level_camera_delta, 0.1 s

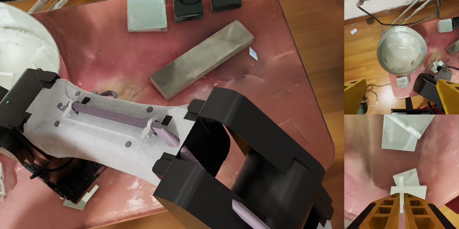R -138 684 198, 1 100 0, 80 -1 -60, 4. L -271 393 274, 0 88 47, 100 0 0, 94. Camera 701, 1 91 40, 100 -1 0

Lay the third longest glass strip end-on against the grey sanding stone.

R499457505504496507496 L500500500
